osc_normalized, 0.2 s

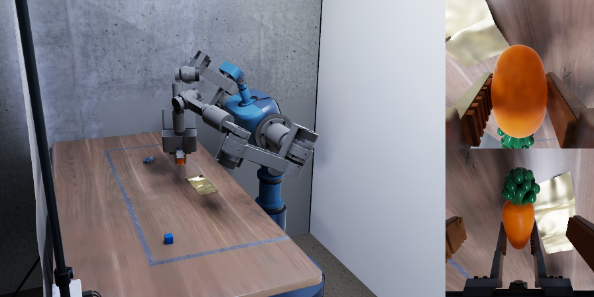R 422 -29 148, 5 20 -98, -97 25 0, 68. L 433 19 90, -10 -35 -93, 97 -26 0, 30. Base. Camera 857 1715 778, -32 -88 -34, -94 34 0

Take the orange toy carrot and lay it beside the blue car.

[-0.002, 0.001, -0.036, -0.007, 0.006, -0.015, -0.55, 0.000, 0.000, 0.000, 0.000, 0.000, 0.000, 1.00, 0.000, 0.000, 0.000]
